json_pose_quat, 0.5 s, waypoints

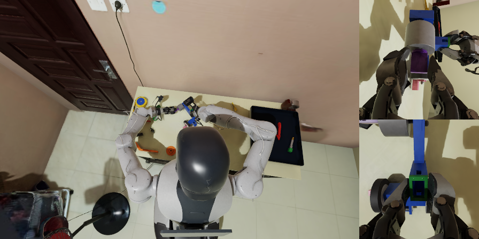R 497 -32 98, 40 35 -85, 64 -77 -2, 24. L 527 99 70, 20 -96 -19, -20 -22 95, 24. Camera 26 56 1227, 34 1 -94, -1 -100 -1
{"right": {"position": [0.497, -0.032, 0.098], "rotation": [0.103, -0.905, -0.323, -0.258], "gripper": 0.024}, "left": {"position": [0.527, 0.099, 0.070], "rotation": [0.622, 0.770, -0.017, 0.142], "gripper": 0.024}}

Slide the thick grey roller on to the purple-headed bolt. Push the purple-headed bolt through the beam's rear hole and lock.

{"right": {"position": [0.497, -0.031, 0.098], "rotation": [0.103, -0.905, -0.324, -0.258], "gripper": 0.000}, "left": {"position": [0.532, 0.094, 0.070], "rotation": [0.623, 0.769, -0.017, 0.143], "gripper": 0.000}}
